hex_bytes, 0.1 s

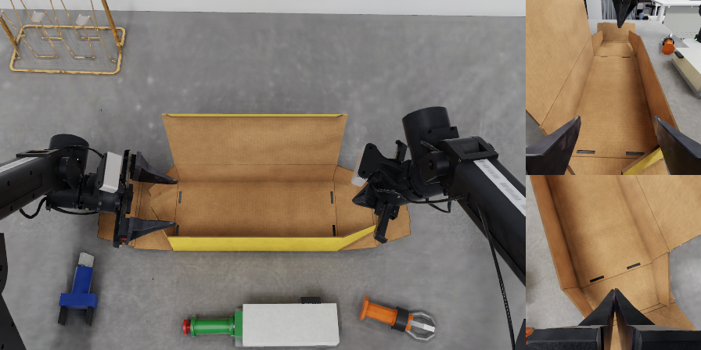R 171 757 340, -46 87 14, 33 2 94, 0. L -147 780 345, 95 32 2, 2 1 -100, 74. Camera 853, 1 89 45, 100 -1 0

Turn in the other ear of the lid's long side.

7CD8607EB7DF84B825FFF8027F780280280081624F
